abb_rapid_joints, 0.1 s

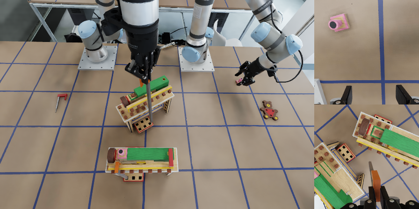R joints 113 -66 46 -77 -90 148, 574 11 455, 11 5 -99, -82 57 -6, 11. L joints -34 -85 -126 -74 88 -30, 296 558 123, -13 -25 -96, 99 -7 -11, 66. Camera 869 24 809, -50 5 -87, 2 100 4
T_ROB_R: MoveAbsJ [112.8,-66.3,45.7,-76.6,-90.1,147.6], vmax, fine, tool0;
T_ROB_R: g_MoveTo 11.0;
T_ROB_L: MoveAbsJ [-34.1,-84.8,-126.3,-74.5,87.6,-29.9], vmax, fine, tool0;
T_ROB_L: g_MoveTo 65.6;

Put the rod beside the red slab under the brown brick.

T_ROB_R: MoveAbsJ [111.8,-65.0,44.1,-75.2,-90.4,150.6], vmax, fine, tool0;
T_ROB_R: g_MoveTo 0.4;
T_ROB_L: MoveAbsJ [-30.6,-82.7,-129.4,-69.8,88.2,-29.1], vmax, fine, tool0;
T_ROB_L: g_MoveTo 65.0;
